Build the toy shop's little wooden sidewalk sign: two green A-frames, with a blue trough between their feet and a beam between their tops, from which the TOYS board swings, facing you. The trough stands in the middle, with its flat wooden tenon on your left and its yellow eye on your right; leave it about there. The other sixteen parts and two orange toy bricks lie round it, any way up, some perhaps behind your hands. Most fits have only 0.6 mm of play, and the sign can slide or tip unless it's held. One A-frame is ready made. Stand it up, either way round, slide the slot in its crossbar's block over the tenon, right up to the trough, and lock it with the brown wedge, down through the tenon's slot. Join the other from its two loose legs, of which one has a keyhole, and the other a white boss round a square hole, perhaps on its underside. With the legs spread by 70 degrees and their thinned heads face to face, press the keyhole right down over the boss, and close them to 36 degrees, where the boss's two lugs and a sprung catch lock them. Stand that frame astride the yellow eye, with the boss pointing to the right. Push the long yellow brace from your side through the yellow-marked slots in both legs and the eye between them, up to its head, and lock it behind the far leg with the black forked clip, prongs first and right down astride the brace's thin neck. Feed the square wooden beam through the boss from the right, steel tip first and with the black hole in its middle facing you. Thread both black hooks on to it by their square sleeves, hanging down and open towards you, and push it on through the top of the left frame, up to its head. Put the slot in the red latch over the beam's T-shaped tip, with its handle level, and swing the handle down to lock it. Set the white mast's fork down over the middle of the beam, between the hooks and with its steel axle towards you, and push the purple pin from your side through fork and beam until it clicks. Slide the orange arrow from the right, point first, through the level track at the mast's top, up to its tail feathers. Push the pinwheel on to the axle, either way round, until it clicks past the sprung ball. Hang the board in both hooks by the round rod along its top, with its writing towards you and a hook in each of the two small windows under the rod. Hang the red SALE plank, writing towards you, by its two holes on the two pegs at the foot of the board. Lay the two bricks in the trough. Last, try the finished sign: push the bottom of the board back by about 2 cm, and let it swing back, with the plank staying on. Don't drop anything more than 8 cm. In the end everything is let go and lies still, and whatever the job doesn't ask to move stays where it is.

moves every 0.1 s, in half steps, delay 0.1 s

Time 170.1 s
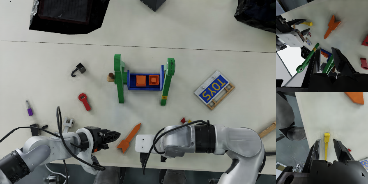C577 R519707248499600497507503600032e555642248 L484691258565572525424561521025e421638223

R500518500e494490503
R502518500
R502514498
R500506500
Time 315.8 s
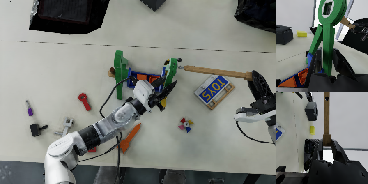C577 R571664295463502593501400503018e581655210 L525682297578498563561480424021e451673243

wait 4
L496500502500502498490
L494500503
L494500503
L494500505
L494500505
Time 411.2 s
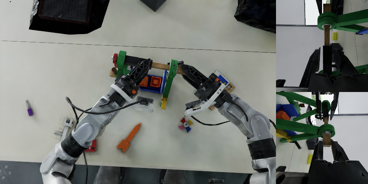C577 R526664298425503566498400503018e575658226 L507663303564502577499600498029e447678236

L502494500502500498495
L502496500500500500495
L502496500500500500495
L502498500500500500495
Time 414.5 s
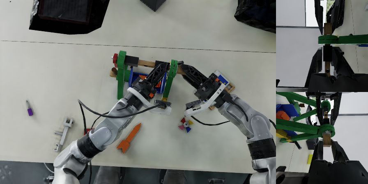C577 R526664298425503566498400503018e575658226 L518662300564500577500600499019e455679238

hold
hold
hold
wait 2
L500500500498500500514
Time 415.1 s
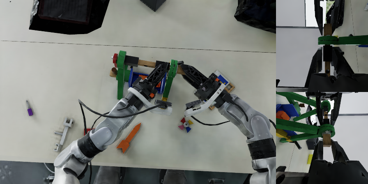C577 R526664298425503567498400503018e575658226 L518662300564501577500600499019e455679238

L500500500500500500511
L500502500498500500506
hold
hold
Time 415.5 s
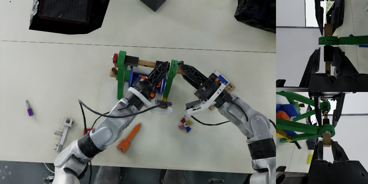C577 R526664298425503566498400503018e575658226 L518662300564501577500600499030e455679238

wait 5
R500500500500500500524
R500500500500500500524
R500500500500500500519
hold
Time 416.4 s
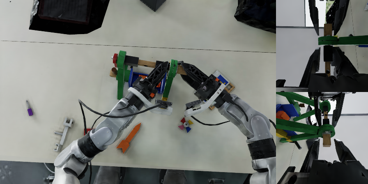C577 R526664298425503566498400503039e575658226 L518662301564501577500600499030e455679238

hold
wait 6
R513500489 L484500483
R526500478 L471500466
R533498467 L462496453
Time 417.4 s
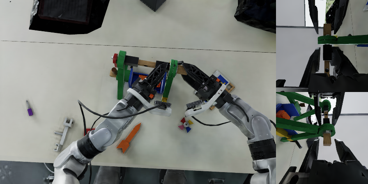C577 R527665297426504567498400503040e576657225 L517663299564502577500600498030e454680237

R533494467 L462490451
R533492467 L460496459507504511511
R535494467 L457504470510508523511
R535494467 L454520482514514543507
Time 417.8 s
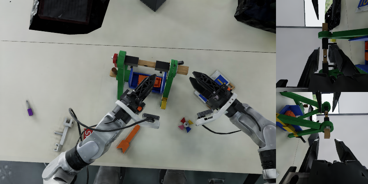C577 R534665292426504567498400504040e579655220 L509663292564503577496600499036e446680231

R535494467 L455532486513520555500
R524494478 L453544488512522563500
R513496491 L453548486508524564500
R504498500 L450556484504526564500
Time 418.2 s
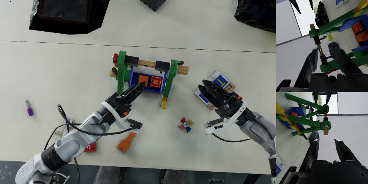C577 R539664287425503566499400503040e581652216 L501669289568520570463592510039e433670229

R506502501 L446560483500526564500
R504502500 L440564477495528563500
R504500500 L433566474491528561500
L419566465485526562500
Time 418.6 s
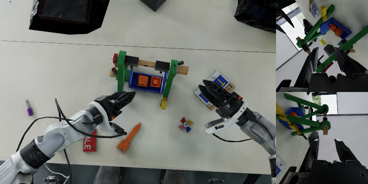C577 R539664287425503566499400503040e581652216 L492679285566546559433571520039e426658229

L408560460483526562500
L390552453479522562500
L381546452475518562500
L367540451474510565500
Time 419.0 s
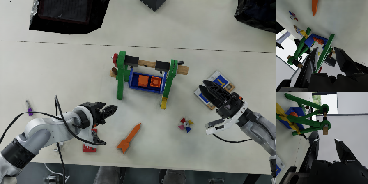C577 R539664287425503566499400503040e581652216 L478689277552574543414544527039e423647227

L359536452474506565500
L356530456475500562500
L362520462477498558500
L397510475484496542500
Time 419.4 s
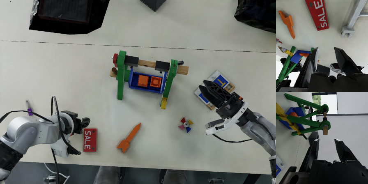C577 R539664287425503566499400503040e581652216 L456695269523593529405514529039e422639225

L428506484490494529500
L459502494495494514500
L474498500499494508500
L482498500498494504500
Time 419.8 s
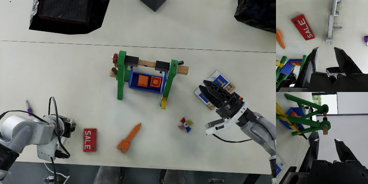C577 R539664287425503566499400503040e581652215 L447697266509597523404502529039e422637224

L484498503500494504500
L484498505500494502500
L484498505500494502500
L488496503
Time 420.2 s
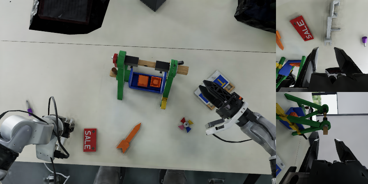C577 R539664287425503566499400503040e581652215 L446697266508597523404501528039e422637224

L496498502
hold
hold
hold
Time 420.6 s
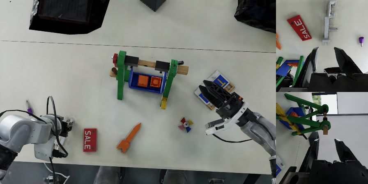C577 R539664287425503566499400503040e581652215 L445697266507597523404500526039e422637224

hold
L500512504502498500500
L501526508
L501536510504498500500
L501536506
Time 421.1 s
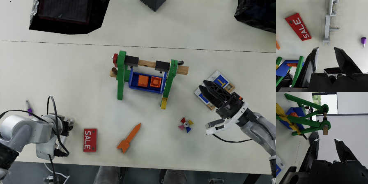C577 R539664287425503566499400503040e581652215 L445699267507597524403501526039e422638224

L498530504
L500518502
L498516500
L498516500
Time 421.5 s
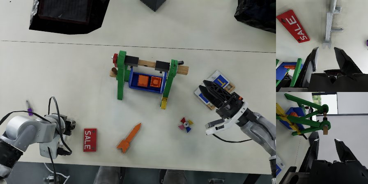C577 R539664287425503566499400503040e581652215 L445703268507597525403501525039e422642225

L500520500
L498520500
L498520500
L498514498
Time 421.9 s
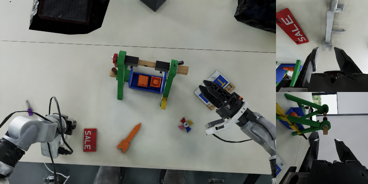C577 R539664287425503566499400503040e581652215 L445706268507597525403501525039e422643226

L500508498
L500504496
L500504496
L500504498
L500504498
hold
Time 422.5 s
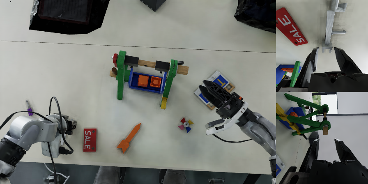C577 R539664287425503566499400503040e581652215 L445707268507597525403501525039e422644226

hold
L500500498500500500460
L500500500500500500460
L500500500500500500473
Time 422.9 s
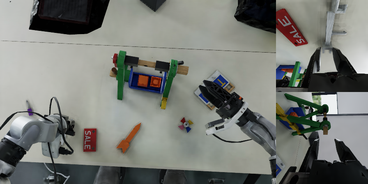C577 R539664287425503566499400503040e581652215 L445707268507597525403501525025e422644226

L500500500500500502476
L500500500500500500476
L500500500500500500476
hold
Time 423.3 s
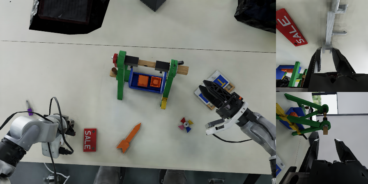C577 R539664287425503566499400503040e581652215 L445707268507597525403500525023e422644226

hold
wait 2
R470522477493492511485 L500474498
R438544453486486521485 L500448496
R414556435481482534492 L524446494497496488490
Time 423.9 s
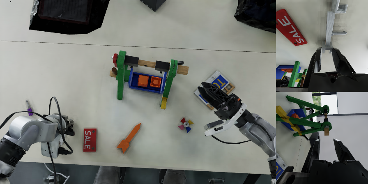C577 R537666284424503565502400506031e581654214 L444705268506597525403500525023e422643226

R410554432479484538500 L552460493494496474490
R410556432477490538500 L584480495488492457490
R410560432475492538500 L602488497487488447490
R408560430475494536500 L611490502485484441490
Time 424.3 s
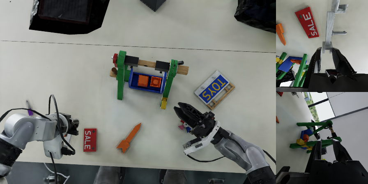C577 R522676273420493560524405521026e578662210 L454699267521596521404516522023e422642226

R407558428475496536500 L611484508485482439490
R437538449484496521500 L608480513481480439490
R465516471493496509500 L604474517481478441490
R487504487 L600468521477476442490
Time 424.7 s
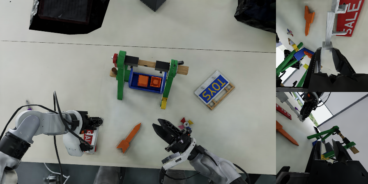C577 R510684264422486561540414532026e573672205 L472697268550585515414550509023e424648230

R489502489 L596464524477476444490
R489504489 L595456526475478444490
R489502489 L593450526473478444490
R491502491 L588444524471480448490
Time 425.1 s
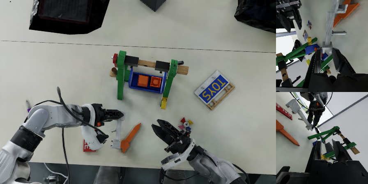C577 R510684263422486561540414532026e573672205 L488692272574567512434575489023e427655234

R493500493 L582440523472482452490
R498502496 L558452517481488466490
L539466511488492477490
L519478506495496488490
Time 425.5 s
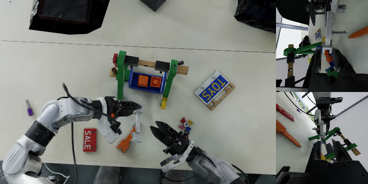C577 R509684262421486560540414533026e573672205 L500685276586550512455585472023e432660237

L512482503497500492490
L508484499
L508486499
L508488499
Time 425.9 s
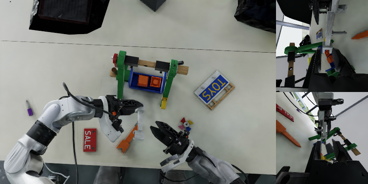C577 R509684262421486560540414533026e573672205 L501685276587548512458585469023e432660238

L508488499
L506490499
L502494500
L502496500
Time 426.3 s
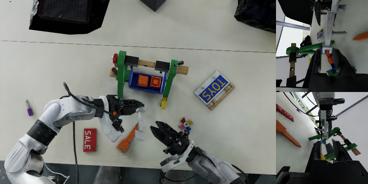C577 R509684262421486560540414533026e573672205 L502684276588547512459586469023e432660238

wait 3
R489498509
R477498516498500502500
R472498523
R478500522
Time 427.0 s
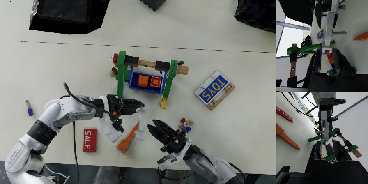C577 R506683264421485560541415533026e572674206 L502683276588546512459586470023e432660238

R482500520
R489500513
R491498511
R491498511
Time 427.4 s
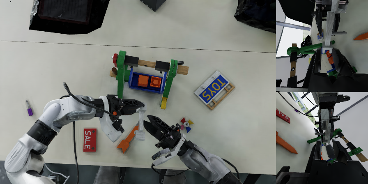C577 R503683267421486560541415533026e570676209 L502683276588546512459586470023e432660238

R487496511
R487498511
R489498513
R493498509
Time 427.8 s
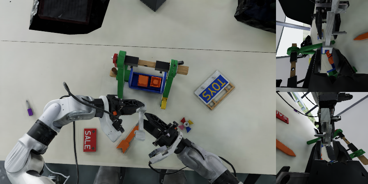C577 R501683268421486560541415533026e569677210 L502683276588546512459586470023e432660238

R496498504
hold
hold
hold
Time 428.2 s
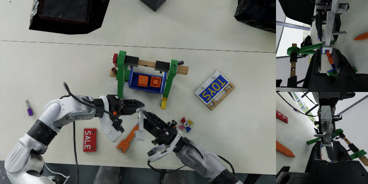C577 R500683269421486560540415533026e568677210 L502683276588546512459586470023e432660238

hold
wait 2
R500498502498500500474
R500500500498500500474
R500500500500500500487
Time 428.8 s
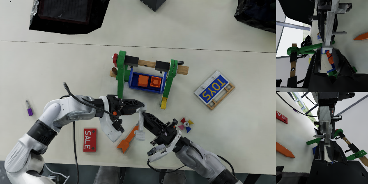C577 R500682269421486560541415534011e568677210 L502683276588546512459586470023e432660238

R500500500500500500491
R500500500500500500491
R500502500500500500491
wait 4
L500498500500500500514
L500498500500500500512
L500498500500500500510
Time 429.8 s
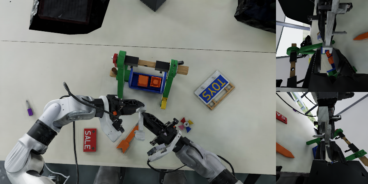C577 R500682269422486560541415534009e568677210 L502683276588546512459586470028e432660238

L496504498
L496504498
L496504500
L498504500
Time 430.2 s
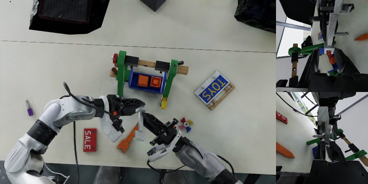C577 R500683269421486560541415534009e568677210 L502683276588546512459586470033e432660238

L498504500
hold
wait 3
L476488498
L453476496
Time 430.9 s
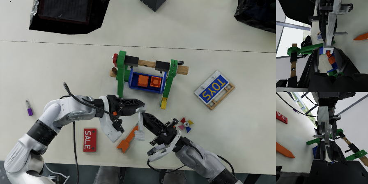C577 R500683269421486560541415534009e568677210 L501683276588546512459586470033e432659238

L439464491
L441460491
L466446507499494492500
L492430523501486488500
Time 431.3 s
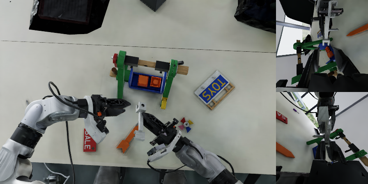C577 R500683269421486560541415534009e568677211 L491678275587547513458586470033e428654235

R506490518481498488491 L515412553496474480500
R511482535460496475491 L524396572494464474500
R504470528445490473491 L524400596483454469500
R489470507440486477491 L521412607475450468500
